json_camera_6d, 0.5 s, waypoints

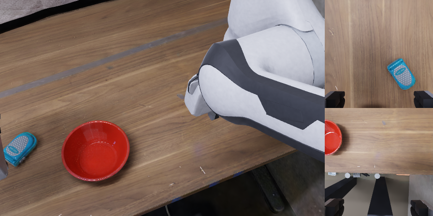R 135 -5 696, 0 58 81, 92 -32 24, 77. L -349 84 815, 1 53 85, -38 -78 50, 78. Camera 883, 0 -55 -84
{"right": {"position": [0.135, -0.005, 0.696], "rotation": [-0.398, -0.747, 0.533, 0.918, -0.321, 0.235], "gripper": 0.077}, "left": {"position": [-0.349, 0.084, 0.815], "rotation": [-0.925, 0.328, -0.191, -0.380, -0.780, 0.497], "gripper": 0.078}}

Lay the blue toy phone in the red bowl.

{"right": {"position": [0.135, -0.005, 0.696], "rotation": [-0.398, -0.747, 0.533, 0.918, -0.321, 0.235], "gripper": 0.077}, "left": {"position": [-0.359, 0.063, 0.900], "rotation": [-0.665, 0.628, -0.404, -0.747, -0.557, 0.362], "gripper": 0.078}}
